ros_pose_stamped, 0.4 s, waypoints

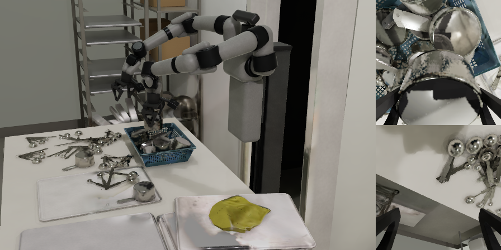R 440 -424 208, 16 -21 -96, 81 58 1, 89. L 385 -77 189, 1 -8 -100, 56 83 -6, 81. Camera 873 1698 840, -32 -88 -34, -94 34 0
right_pose: {position: {x: 0.4398, y: -0.4241, z: 0.2082}, orientation: {x: 0.454, y: 0.881, z: -0.058, w: 0.121}}
right_gripper: {position: 0.0886}
left_pose: {position: {x: 0.3845, y: -0.0773, z: 0.1892}, orientation: {x: 0.290, y: 0.956, z: -0.035, w: 0.017}}
left_gripper: {position: 0.0815}

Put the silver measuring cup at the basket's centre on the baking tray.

right_pose: {position: {x: 0.4398, y: -0.4244, z: 0.2082}, orientation: {x: 0.454, y: 0.881, z: -0.057, w: 0.122}}
right_gripper: {position: 0.0900}
left_pose: {position: {x: 0.4344, y: -0.0189, z: 0.1823}, orientation: {x: 0.064, y: 0.997, z: -0.026, w: 0.017}}
left_gripper: {position: 0.0405}
